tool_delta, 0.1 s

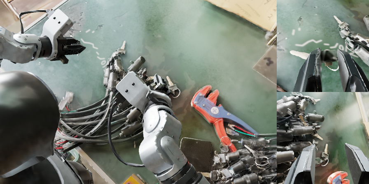R 29 636 337, -8 55 83, 65 -60 46, 39. L -155 683 477, 62 62 48, 67 -10 -74, 21. Camera 758, 0 90 45, 100 0 0

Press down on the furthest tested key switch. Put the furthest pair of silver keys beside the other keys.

R498496500501499501501 L490476477499494506479
